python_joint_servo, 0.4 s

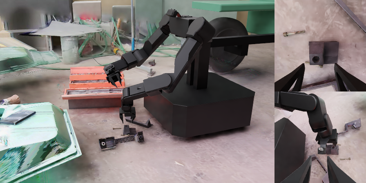R joints -34 25 38 -57 -78 68 63, 425 -100 292, -14 88 -46, 90 -9 -43, 29. L joints 38 -5 -53 44 -15 -65 -28, 411 39 85, -6 -16 -98, -96 27 1, 56. Camera 943 1687 925, -32 -88 -34, -94 34 0
right.servo_j([-0.602, 0.445, 0.663, -0.997, -1.369, 1.181, 1.102])
right.gripper.move(0.029)
left.servo_j([0.669, -0.083, -0.931, 0.769, -0.256, -1.135, -0.484])
left.gripper.move(0.056)

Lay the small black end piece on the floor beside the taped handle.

right.servo_j([-0.594, 0.450, 0.666, -0.993, -1.376, 1.182, 1.102])
right.gripper.move(0.030)
left.servo_j([0.676, -0.085, -0.929, 0.769, -0.256, -1.134, -0.482])
